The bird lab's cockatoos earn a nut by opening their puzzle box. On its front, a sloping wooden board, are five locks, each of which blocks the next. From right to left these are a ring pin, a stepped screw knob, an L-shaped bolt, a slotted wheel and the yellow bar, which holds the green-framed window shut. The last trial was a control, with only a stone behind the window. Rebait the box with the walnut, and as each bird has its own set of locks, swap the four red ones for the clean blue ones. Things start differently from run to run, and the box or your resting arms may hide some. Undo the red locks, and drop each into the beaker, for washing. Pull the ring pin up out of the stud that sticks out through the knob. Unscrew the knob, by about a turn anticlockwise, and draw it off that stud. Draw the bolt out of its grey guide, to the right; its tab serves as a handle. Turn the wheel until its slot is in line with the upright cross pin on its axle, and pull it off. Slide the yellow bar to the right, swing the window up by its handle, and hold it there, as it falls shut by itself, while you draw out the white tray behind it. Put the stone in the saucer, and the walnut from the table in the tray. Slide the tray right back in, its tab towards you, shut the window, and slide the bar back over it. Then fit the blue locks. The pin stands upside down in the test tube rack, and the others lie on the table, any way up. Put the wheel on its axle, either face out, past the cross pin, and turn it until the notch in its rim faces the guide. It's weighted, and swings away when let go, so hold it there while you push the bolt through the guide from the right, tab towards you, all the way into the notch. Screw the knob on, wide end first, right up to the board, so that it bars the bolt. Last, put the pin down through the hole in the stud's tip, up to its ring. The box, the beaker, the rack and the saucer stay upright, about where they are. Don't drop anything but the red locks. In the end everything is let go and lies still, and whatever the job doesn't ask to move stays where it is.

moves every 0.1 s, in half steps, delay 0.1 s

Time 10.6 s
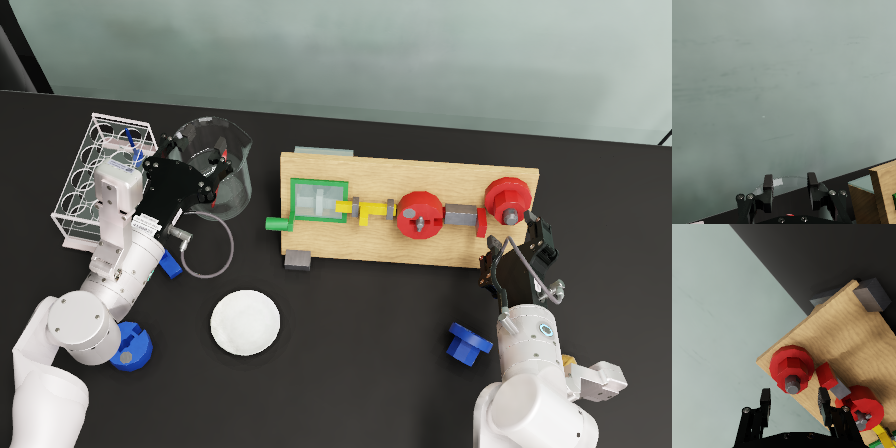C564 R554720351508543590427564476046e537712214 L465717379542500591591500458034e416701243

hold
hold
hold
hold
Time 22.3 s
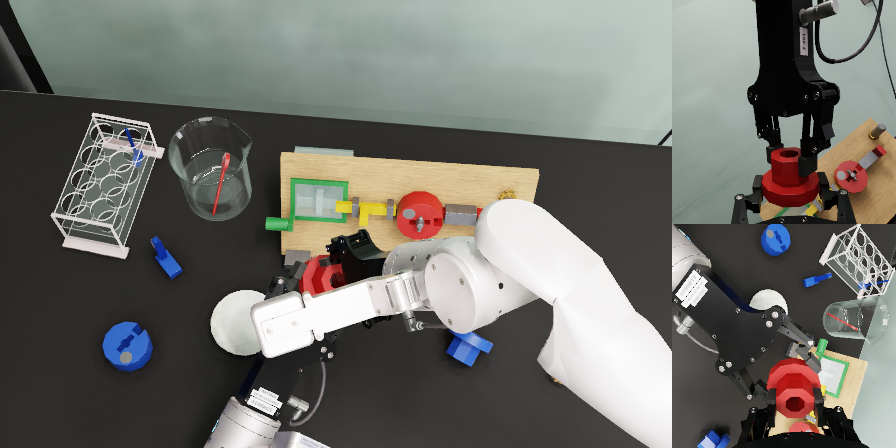C564 R504700327456584531470453583034e591640251 L501703327546471584581553473054e414711215

L500500500500502500490
L500498500500500500490
hold
hold
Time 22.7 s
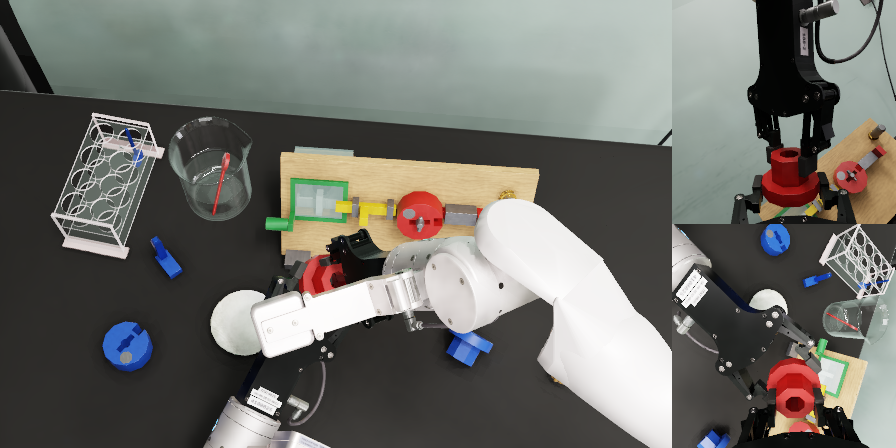C564 R504700327455584531471453583034e591640251 L501703327546471584581553473054e414711216

hold
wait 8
R500500498500500500519 L485508524493498493490
R500500498500500500519 L468514548488494487490
R513480488498500500515 L447520575484490484490
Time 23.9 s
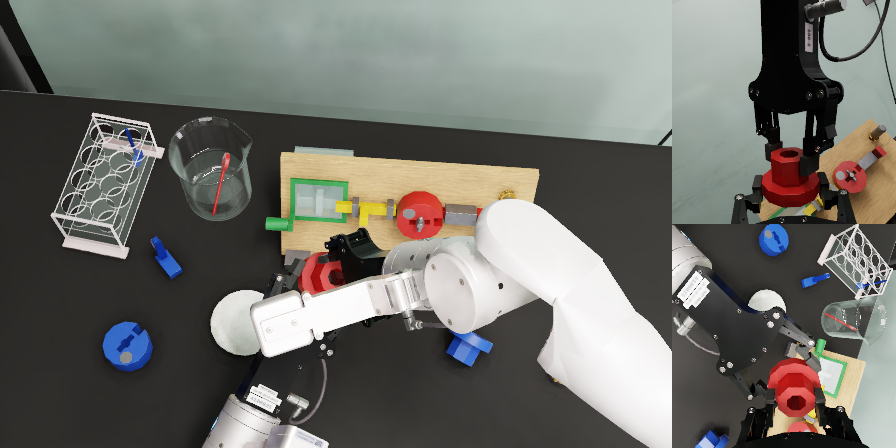C564 R503700327455584532471453583043e592640251 L500704329546472585582549472054e415711216

R528458480 L435522591480488482490
R540462499503518510484 L440518590481488480490
R546484511504534520492 L442518588481488480490
R551520518503546528484 L442520588479488480490
